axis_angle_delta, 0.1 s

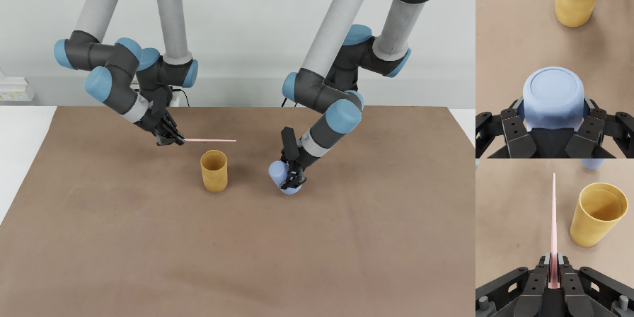R 452 -212 138, -5 58 -81, 100 7 -1, 7. L 550 105 87, 3 -42 -91, -100 -8 0, 65. Camera 1052 -37 870, -58 1 -81, 0 100 1

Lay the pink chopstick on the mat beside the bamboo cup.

right position: -0.8 0.5 -2.0; rotation: 0.58 -0.81 -0.10 0.4; gripper: 0.0
left position: -0.7 -2.2 0.0; rotation: -1.00 -0.09 0.00 12.1; gripper: 2.5
